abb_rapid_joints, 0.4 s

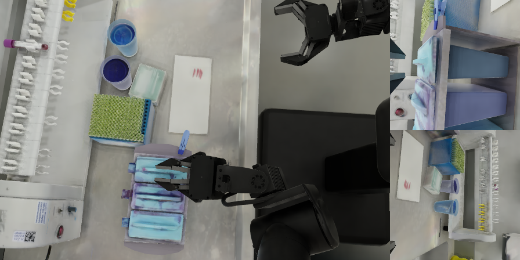R joints 71 -7 -6 -149 -8 2 5, 255 -229 132, 96 13 -25, 13 -99 -1, 107. L joints 65 159 25 -134 -64 58 -65, 468 93 164, 87 -6 -49, 3 100 -7, 18. Camera 405 140 879, 1 -19 -98, -100 -6 0
T_ROB_R: MoveAbsJ [70.6,-7.3,-5.7,-149.2,-8.0,1.7,4.6], vmax, fine, tool0;
T_ROB_R: g_MoveTo 106.6;
T_ROB_L: MoveAbsJ [65.0,159.0,24.6,-133.7,-64.1,57.6,-64.9], vmax, fine, tool0;
T_ROB_L: g_MoveTo 18.2;

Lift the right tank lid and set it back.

T_ROB_L: MoveAbsJ [67.0,161.2,25.3,-130.2,-68.6,55.3,-69.3], vmax, fine, tool0;
T_ROB_L: g_MoveTo 17.0;
